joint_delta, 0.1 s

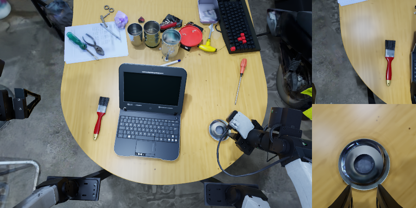R joints -10 68 43 -52 -20 -60, 230 -293 101, 27 30 -91, 78 -62 3, 28. L joints 12 77 99 -84 6 12, 273 350 322, 48 -1 -88, -3 -100 -1, 98. Camera 156 -11 723, 27 1 -96, 4 -100 0

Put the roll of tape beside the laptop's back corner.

R509515476521476460499
